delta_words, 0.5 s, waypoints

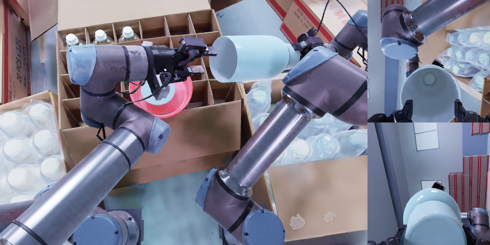R 316 647 472, -87 -38 -32, -36 93 -13, 80. L 63 537 378, 87 38 31, -36 92 -13, 64. Camera 1291, 1 93 36, 100 -1 0

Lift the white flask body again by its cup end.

R right 0 close 27 L right 69 down 27 away 23 tipaway 0 open 1
